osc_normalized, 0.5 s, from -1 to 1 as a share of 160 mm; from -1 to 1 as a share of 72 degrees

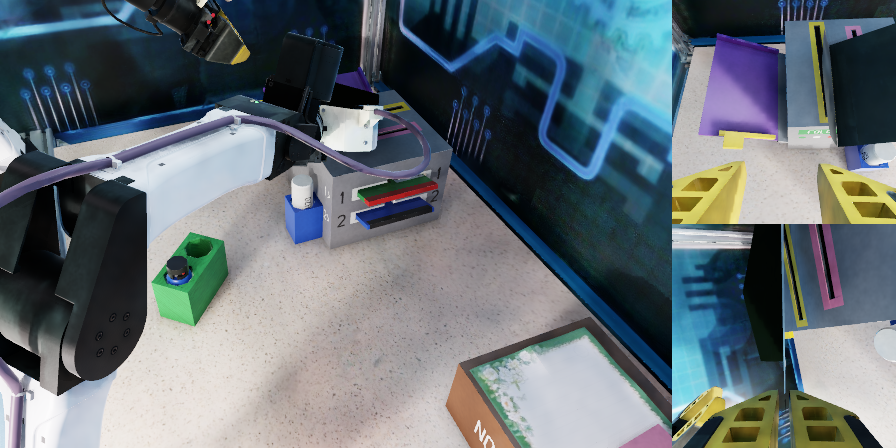R 405 115 238, 37 81 -46, -19 -42 -89, 3. L 368 290 272, 76 -4 -64, -4 -100 0, 39. Camera 160 -514 658, 32 67 -67, 91 -41 3

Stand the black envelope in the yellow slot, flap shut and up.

[-0.404, -0.405, 0.329, -0.202, -0.487, 0.154, 1.00, 0.000, 0.000, 0.000, 0.000, 0.000, 0.000, 0.14]
